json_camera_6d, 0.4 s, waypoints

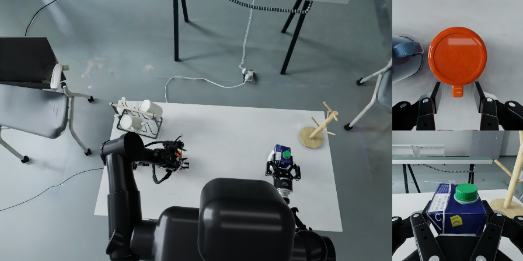R 377 113 1137, 17 -83 53, 99 15 -8, 71. L -99 174 1231, 2 26 97, 100 5 -3, 49. Camera 1222, -1 -42 -91
{"right": {"position": [0.377, 0.113, 1.137], "rotation": [0.013, -0.535, -0.845, 0.986, 0.147, -0.077], "gripper": 0.071}, "left": {"position": [-0.099, 0.174, 1.231], "rotation": [0.061, -0.965, 0.255, 0.998, 0.055, -0.032], "gripper": 0.049}}

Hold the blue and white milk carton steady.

{"right": {"position": [0.377, 0.113, 1.137], "rotation": [0.012, -0.533, -0.846, 0.988, 0.136, -0.071], "gripper": 0.057}, "left": {"position": [-0.099, 0.175, 1.230], "rotation": [0.062, -0.964, 0.260, 0.998, 0.056, -0.033], "gripper": 0.050}}
